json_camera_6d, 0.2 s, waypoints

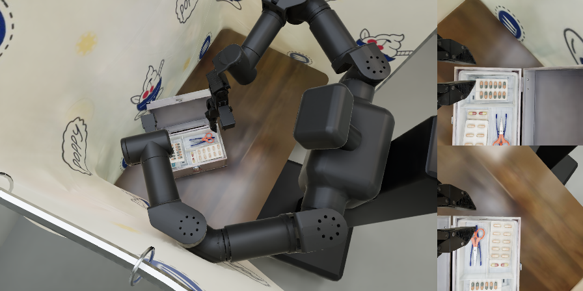R -1 -68 1188, 4 51 86, -96 25 -10, 29. L -211 42 1153, -6 13 99, 96 -25 9, 30. Camera 1292, 0 -32 -95
{"right": {"position": [-0.001, -0.068, 1.188], "rotation": [0.266, 0.822, -0.504, -0.963, 0.249, -0.104], "gripper": 0.029}, "left": {"position": [-0.211, 0.042, 1.153], "rotation": [-0.256, -0.961, 0.108, 0.965, -0.247, 0.089], "gripper": 0.030}}

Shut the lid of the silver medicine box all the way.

{"right": {"position": [0.009, -0.073, 1.188], "rotation": [0.262, 0.821, -0.507, -0.964, 0.247, -0.099], "gripper": 0.060}, "left": {"position": [-0.207, 0.008, 1.121], "rotation": [-0.055, -0.992, 0.112, 0.995, -0.045, 0.084], "gripper": 0.088}}
